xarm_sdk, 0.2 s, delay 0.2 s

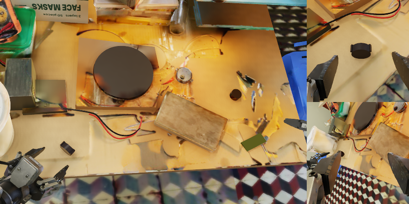R 385 -249 231, 45 78 -44, 25 -58 -77, 61. L 366 262 74, 60 -49 -64, -64 -77 0, 66. Camera 169 195 847, 39 -21 -90, -9 -98 18
right.set_servo_cartesian([385.1, -249.5, 231.4, -119.5, -27.5, -15.6])
right.set_gripper_position(517)
left.set_servo_cartesian([366.3, 262.5, 74.1, -179.9, -50.5, -39.6])
left.set_gripper_position(558)

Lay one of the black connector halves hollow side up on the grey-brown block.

right.set_servo_cartesian([398.4, -239.1, 232.1, -113.0, -20.4, -16.2])
right.set_gripper_position(512)
left.set_servo_cartesian([374.2, 263.4, 52.9, -180.3, -50.2, -40.8])
left.set_gripper_position(553)
